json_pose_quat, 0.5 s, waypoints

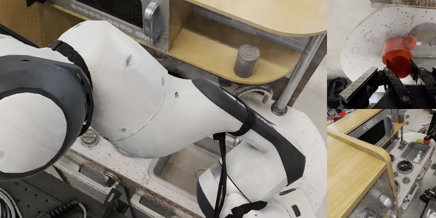R 546 -374 56, 48 6 -88, -13 99 0, 37. Camera 228 -311 906, 42 25 -87, 51 -86 0
{"arm": {"position": [0.546, -0.374, 0.056], "rotation": [0.248, -0.061, 0.967, 0.016], "gripper": 0.037}}

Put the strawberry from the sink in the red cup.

{"arm": {"position": [0.545, -0.374, 0.057], "rotation": [0.249, -0.061, 0.967, 0.017], "gripper": 0.078}}
